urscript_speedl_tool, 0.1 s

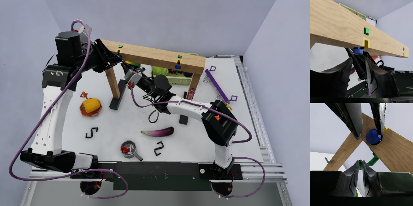R -127 603 547, -80 -36 48, 59 -63 50, 9. L -145 539 509, 51 39 77, 72 -68 -13, 31. Camera 944, 1 86 51, 100 -1 0

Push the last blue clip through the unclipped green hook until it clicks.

speedl(in_tool([0.000, 0.000, 0.000, 0.00, 0.00, 0.00]), a=5) # right
rq_move(255) # right
speedl(in_tool([0.002, 0.002, -0.007, 0.10, 0.32, 0.03]), a=5) # left
rq_move(172) # left
